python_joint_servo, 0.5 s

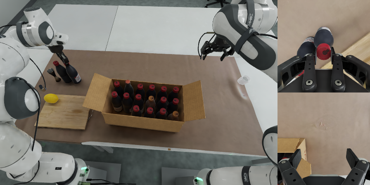R joints 3 -2 3 -95 -1 94 9, 550 -347 332, 0 -1 -100, -4 -100 1, 88. L joints -2 11 10 -98 -2 108 53, 598 533 198, -3 1 -100, -66 -75 2, 32. Camera -7 -3 871, 52 5 -85, 7 -100 -1
right.servo_j([0.045, -0.032, 0.055, -1.658, -0.012, 1.641, 0.159])
right.gripper.move(0.088)
left.servo_j([-0.027, 0.187, 0.180, -1.715, -0.036, 1.879, 0.931])
left.gripper.move(0.032)

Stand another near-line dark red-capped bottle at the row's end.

left.servo_j([-0.028, 0.177, 0.181, -1.738, -0.041, 1.921, 0.927])
left.gripper.move(0.000)
